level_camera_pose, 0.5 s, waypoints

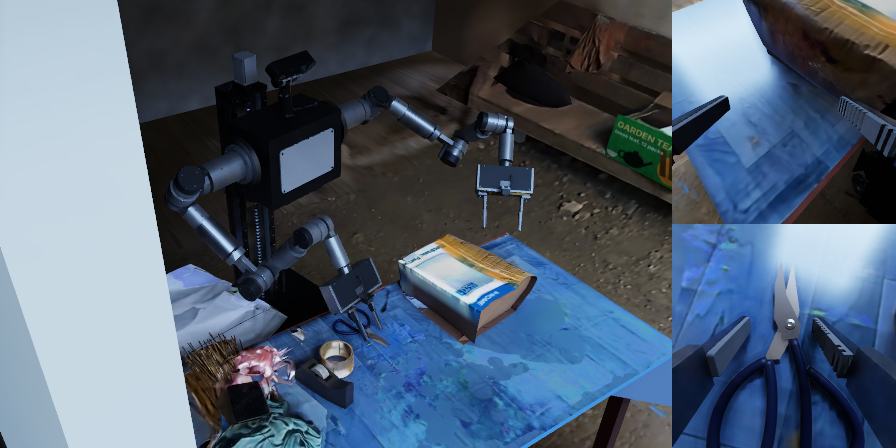R 94 1249 1330, 40 83 -38, -68 0 -73, 51. L 481 1127 1641, -10 69 -72, -99 0 14, 92. Base. Camera 1264, 0 56 83, 100 0 0
R523812582540583462432500427051 L620782660490569428401500514092 B500500500

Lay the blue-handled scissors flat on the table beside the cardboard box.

R524812583541583462432500427010 B500500499
